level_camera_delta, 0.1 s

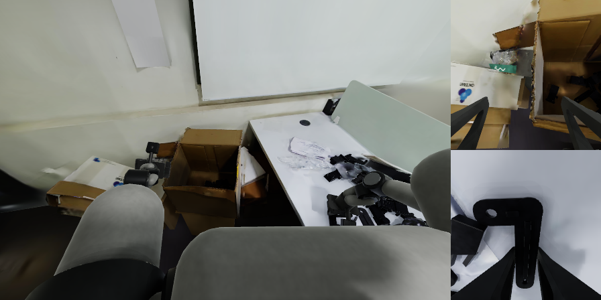R 453 690 292, 0 100 0, -96 0 29, 27. L -316 553 458, -13 65 75, 98 19 0, 89. Base. Camera 702, -1 71 71, 100 2 0

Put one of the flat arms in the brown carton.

R489491501501499503486 L500500500500500500500 B500500500
